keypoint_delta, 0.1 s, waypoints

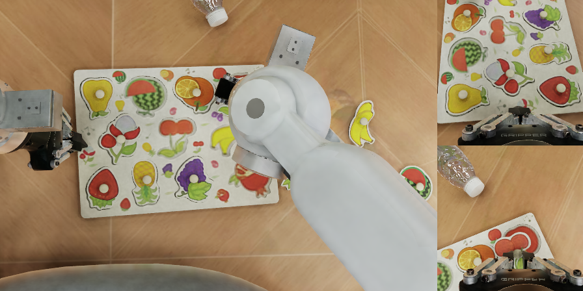R 183 796 205, 10 95 31, 95 0 -31, 12. L -43 828 126, 43 90 1, 1 0 -100, 0. Camera 846, 18 97 15, 98 -18 0

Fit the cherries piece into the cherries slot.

R456498468504498502495499505 L499503498498500500498500500
